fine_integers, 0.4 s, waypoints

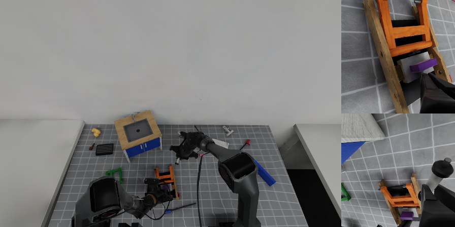R 332 -69 96, 3 30 -95, -18 -94 -30, 12. L 176 -4 30, 45 -48 -76, -22 -88 42, 0. Camera -78 -27 965, 63 1 -78, 1 -100 0
33151,-6902,9580,-28239,2607,-39,1236,17579,-362,3033,25569,-1495,6915,0

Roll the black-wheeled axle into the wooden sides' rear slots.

32504,-4736,8955,-26860,7241,1471,0,17579,-363,3033,25566,-1469,6908,0
